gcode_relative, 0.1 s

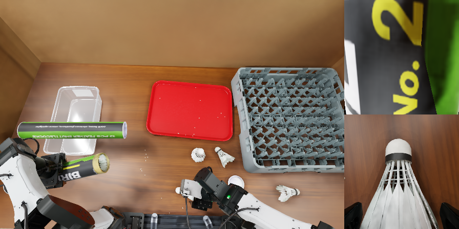R 116 -42 30, 6 45 -89, 99 -15 -1, 74. L 162 449 135, 0 -7 -100, 98 19 -1, 68. Camera 75 54 891, 41 0 -91, 3 -100 1

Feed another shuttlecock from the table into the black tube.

T1 G91 G1 X0.0 Y0.0 Z0.0 A0.1 B0.2 C0.0 S73.6
T2 G91 G1 X0.0 Y0.0 Z0.0 A0.0 B0.0 C0.0 S27.5
